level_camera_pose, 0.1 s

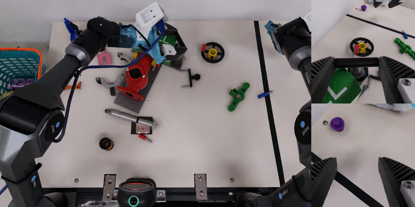R 420 628 377, 47 80 37, 60 2 -80, 59. L 61 575 366, 85 48 23, 33 -14 -93, 64. Camera 709, -1 96 28, 100 1 0
R605657344547580537560502420059 L515644342585548523533486407064

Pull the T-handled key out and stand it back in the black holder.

R608658353556572540559500419058 L512635339587545523537474411052
